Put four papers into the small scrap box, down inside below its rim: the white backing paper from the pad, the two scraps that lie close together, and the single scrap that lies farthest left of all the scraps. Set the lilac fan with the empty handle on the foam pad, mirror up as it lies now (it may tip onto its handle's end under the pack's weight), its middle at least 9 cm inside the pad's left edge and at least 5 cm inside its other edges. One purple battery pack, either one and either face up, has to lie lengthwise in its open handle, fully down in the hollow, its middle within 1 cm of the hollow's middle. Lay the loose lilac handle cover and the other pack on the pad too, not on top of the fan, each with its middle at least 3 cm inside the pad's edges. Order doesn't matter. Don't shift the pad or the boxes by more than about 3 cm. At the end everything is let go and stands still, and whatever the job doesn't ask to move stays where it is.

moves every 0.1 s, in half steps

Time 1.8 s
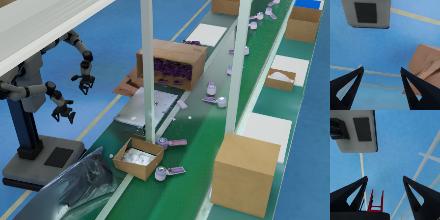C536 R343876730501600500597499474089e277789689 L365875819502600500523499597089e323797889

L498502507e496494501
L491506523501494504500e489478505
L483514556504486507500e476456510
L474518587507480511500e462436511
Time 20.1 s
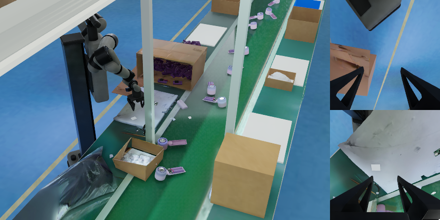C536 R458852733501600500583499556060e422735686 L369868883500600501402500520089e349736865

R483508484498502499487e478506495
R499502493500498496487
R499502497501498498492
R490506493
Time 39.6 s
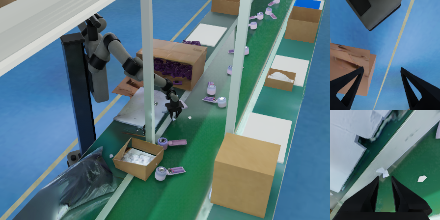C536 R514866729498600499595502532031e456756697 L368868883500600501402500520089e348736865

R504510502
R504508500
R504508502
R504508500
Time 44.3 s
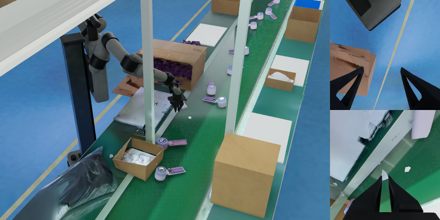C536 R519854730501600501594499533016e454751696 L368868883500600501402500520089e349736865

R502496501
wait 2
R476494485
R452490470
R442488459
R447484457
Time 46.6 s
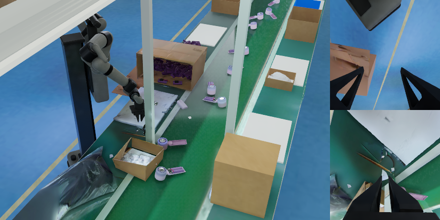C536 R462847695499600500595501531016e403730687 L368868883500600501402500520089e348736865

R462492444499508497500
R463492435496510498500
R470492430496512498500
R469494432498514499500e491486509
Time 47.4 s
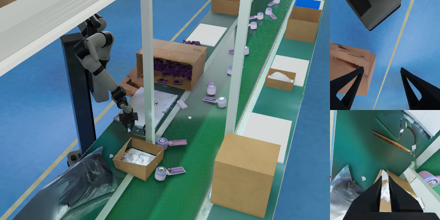C536 R449845670499600500599501514016e397728690 L368868883500600501402500520089e348736865

R478494431498514499500
R481494430499514497500
R488498433497514497500
R499498438497512497500
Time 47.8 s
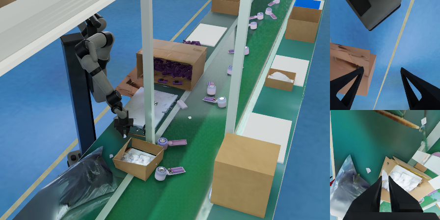C536 R445844657501600498600499504016e398728690 L368868883500600501402500520089e348736865

R513498440496510494500
R519500438494510493500
R527502440494508493500
R535500441494508493500
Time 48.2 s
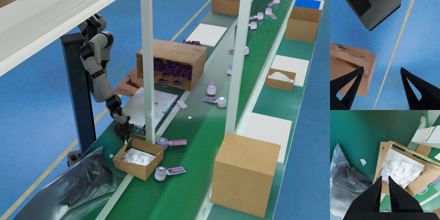C536 R449844643506600494600494494016e405731687 L368868883500600501402500520089e348736865

R537508446494506493500
R532518453494504493500
R523534468
R521540483499500497500
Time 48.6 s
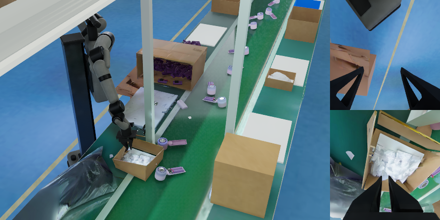C536 R453848633510599490599489490016e417735686 L368868883500600501402500520089e348736865

R515538496
R512532499
R507526499
R504522500
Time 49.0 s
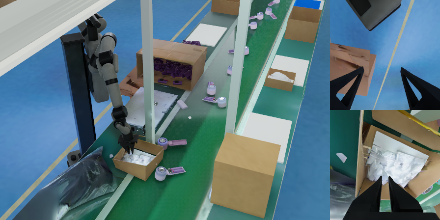C536 R455854633510599490599489490016e426740686 L368868883500600501402500520089e348736865

R504518500
R504514500
R502514501
R504512500
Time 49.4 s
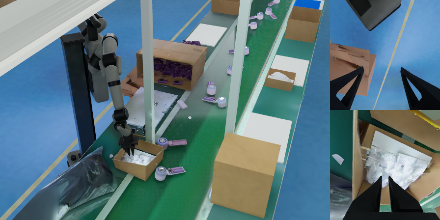C536 R455857633510599491599489490016e429742686 L368868883500600501402500520089e348736865

R503512499
R503512499
R502508501
R502504501
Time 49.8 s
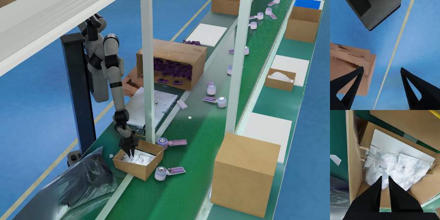C536 R455859632510599491599489490016e432744686 L368868883500600501402500520089e348736865

hold
hold
R504500502
R504500502
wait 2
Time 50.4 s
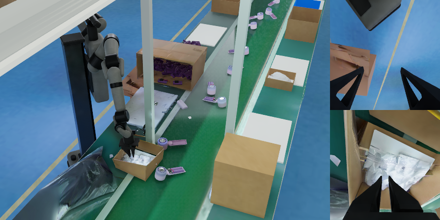C536 R456859632510599491599489491016e432745686 L368868883500600501402500520089e348736865

hold
hold
R500498500500500500516
R500498500500500500516
R500498500500500500510
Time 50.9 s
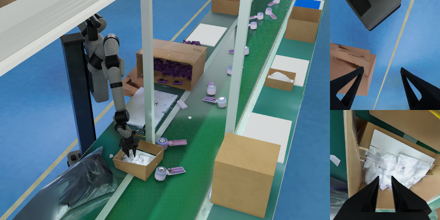C536 R456859632510599491599489491030e432745686 L368868883500600501402500520089e348736865

hold
hold
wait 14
R498468505
R494440508499498502500
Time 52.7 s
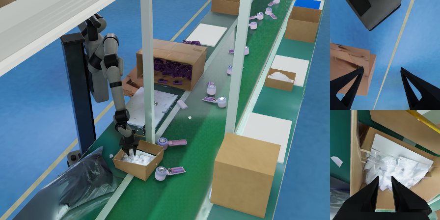C536 R456859634509599492599490492031e431744686 L368868883500600501402500520089e348736865

R491426509
R485428504498500499500
R487448529
R482462540501498498500
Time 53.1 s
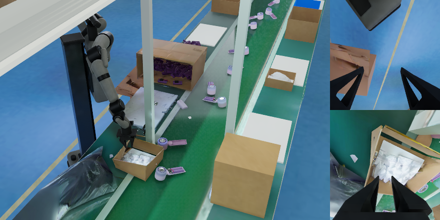C536 R452847639507599493599492494031e411733686 L368868883500600501402500520089e348736865

R471478551e437468514
R468486552498498499500e446470518
R468494558
R475492557499498502500
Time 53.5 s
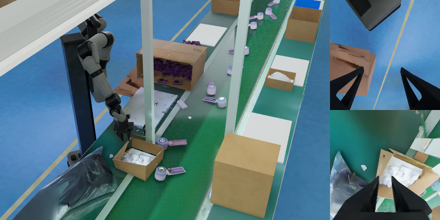C536 R446846652508600494600492495031e400728689 L368868883500600501402500520089e348736865

R486492557
R499492556499498502500
R512492558
R518492558499496502500
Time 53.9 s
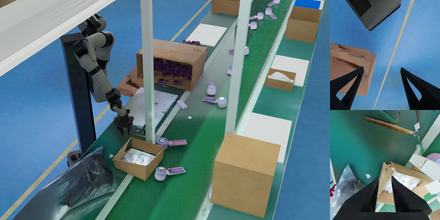C536 R447846665506600495600493496031e395727691 L368868883500600501402500520089e348736865

R525494561
R528494560
R530494561499496502500
R530494561
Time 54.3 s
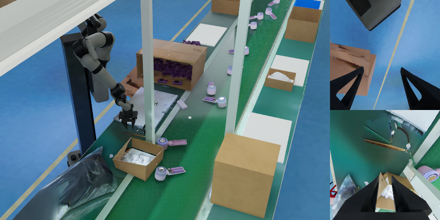C536 R451846676505600496600494498031e395726691 L368868883500600501402500520089e348736865

R532496562
R534498567500496500500
R541498566502494501500
R543498561
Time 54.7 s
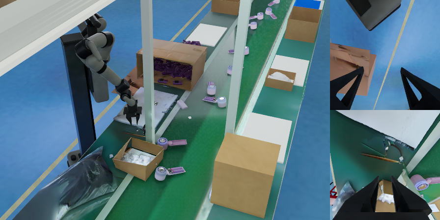C536 R457847689505600495600495499031e399727690 L368868883500600501402500520089e348736865

R549500559502496501500
R551502558502494501500
R557504554502494501500
R558506552
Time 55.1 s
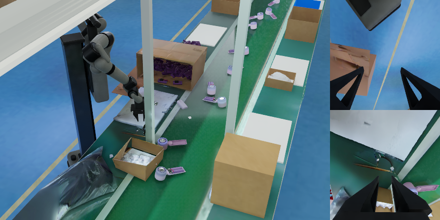C536 R466848699504600497600496501031e409731687 L368868883500600501402500520089e348736865

R561506549501496503500
R564506543
R563508541499496502505
R559510544501494503505
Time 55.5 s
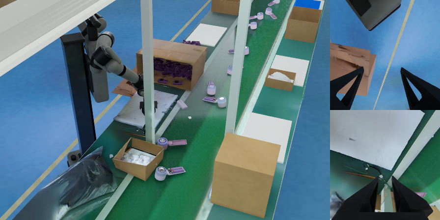C536 R478850708503600498600497503033e422735686 L368868883500600501402500520089e348736865

R559508546
R559508544
R559510546502496501500
R559510544
